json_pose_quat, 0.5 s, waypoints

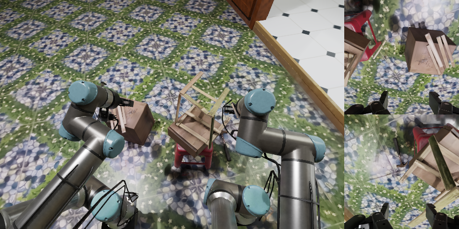R 329 -266 651, 49 -15 -86, 18 98 -7, 63. L 411 250 641, 52 -15 -84, 24 97 -2, 68. Camera -127 20 1312, 57 0 -82, -3 -100 -2
{"right": {"position": [0.329, -0.266, 0.651], "rotation": [0.260, 0.079, 0.961, -0.055], "gripper": 0.063}, "left": {"position": [0.411, 0.250, 0.641], "rotation": [0.279, 0.114, 0.952, -0.044], "gripper": 0.068}}

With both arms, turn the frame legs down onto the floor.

{"right": {"position": [0.317, -0.241, 0.638], "rotation": [0.261, 0.127, 0.953, -0.091], "gripper": 0.053}, "left": {"position": [0.421, 0.209, 0.623], "rotation": [0.287, 0.152, 0.944, -0.063]}}
